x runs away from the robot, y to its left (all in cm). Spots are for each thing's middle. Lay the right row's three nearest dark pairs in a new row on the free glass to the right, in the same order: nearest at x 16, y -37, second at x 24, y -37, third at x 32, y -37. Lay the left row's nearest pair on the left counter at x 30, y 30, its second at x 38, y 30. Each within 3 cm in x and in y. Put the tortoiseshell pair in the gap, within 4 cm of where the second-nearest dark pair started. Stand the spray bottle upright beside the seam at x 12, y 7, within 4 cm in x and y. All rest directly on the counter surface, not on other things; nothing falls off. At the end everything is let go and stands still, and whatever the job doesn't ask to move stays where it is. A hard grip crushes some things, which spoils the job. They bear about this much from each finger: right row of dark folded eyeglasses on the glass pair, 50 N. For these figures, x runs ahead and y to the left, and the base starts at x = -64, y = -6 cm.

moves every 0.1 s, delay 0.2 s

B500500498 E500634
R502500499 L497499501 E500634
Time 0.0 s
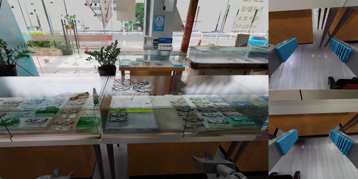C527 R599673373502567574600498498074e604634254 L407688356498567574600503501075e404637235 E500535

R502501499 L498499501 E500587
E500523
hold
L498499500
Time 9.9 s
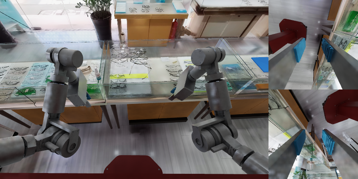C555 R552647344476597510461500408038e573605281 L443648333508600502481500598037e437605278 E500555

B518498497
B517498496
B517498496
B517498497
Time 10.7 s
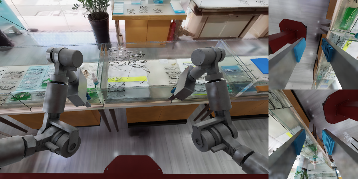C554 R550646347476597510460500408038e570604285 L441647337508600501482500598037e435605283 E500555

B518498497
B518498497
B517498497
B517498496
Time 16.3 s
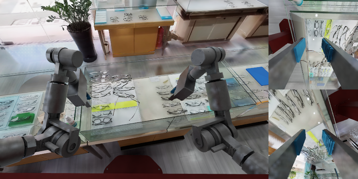C554 R553645349476597510460500408038e572603286 L444646339508600501482500598037e437604285 E500555

B517498497
B518498497
B518498497
B518498496
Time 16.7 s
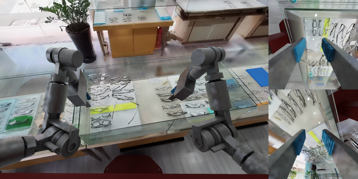C554 R551644349476597510461500408038e571601286 L441644338508600501481500598037e435602283 E500555

B513498497
B508499498
hold
hold
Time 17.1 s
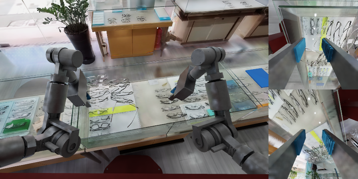C554 R553646347476597510459500409038e572604284 L444647338508600501483500598037e437604283 E500555

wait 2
L502507506500506500500
L505514513500513500500
L505517516501519500500
L505518517501523500500e471498513
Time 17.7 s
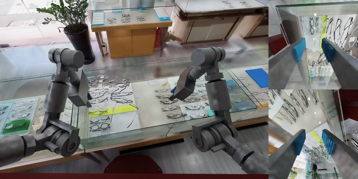C554 R553646347476597510460500409038e572604284 L445650339508600500492501600037e434604284 E500555

L504520511500517500500e470499511
L501520506500511500500
L500511503500506500500
L500502501
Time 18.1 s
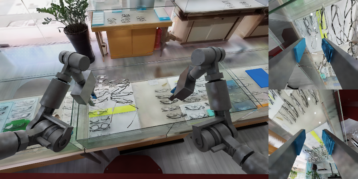C554 R553646347476597510460500409037e572604284 L447659345508600499519500598037e426604288 E500555

hold
hold
L498509501
L497518503
L498524502500501500500
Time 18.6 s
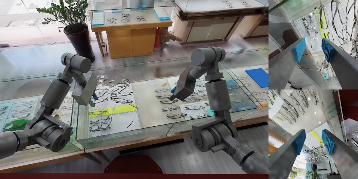C554 R553646347476597510460500409038e572604284 L446661346508600499521499598037e425604288 E500555

L499528500e486504499
L500521500e485502501
L499514500
L500506500499500500495
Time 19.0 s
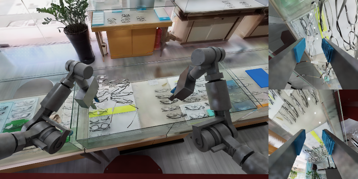C554 R553646347476597510460500409037e572604284 L445671346508600498522500598037e422606287 E500555

L500501500499500500495
L500500499500500500490
L500499500500500500490
L500500500500500500490
